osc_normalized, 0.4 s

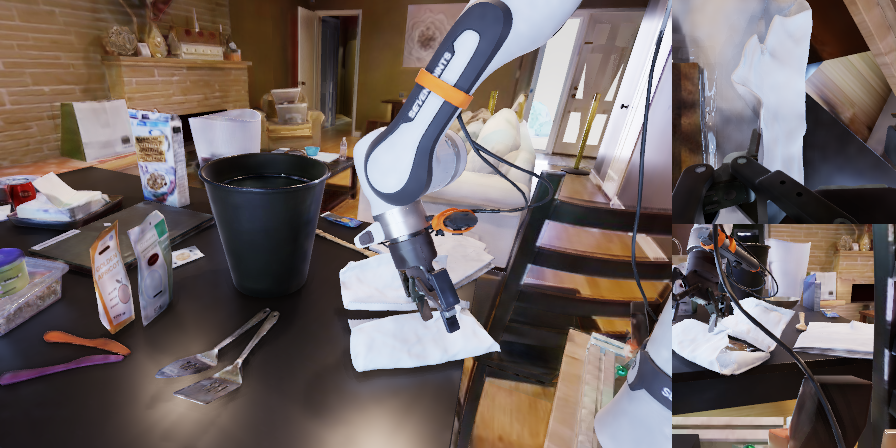R 300 -17 77, -53 7 -85, -67 58 47, 89. Camera 161 495 481, 53 -74 -41, -80 -60 3

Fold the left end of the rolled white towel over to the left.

[-0.203, 0.183, 0.061, -0.252, -0.117, 0.038, -1.00]
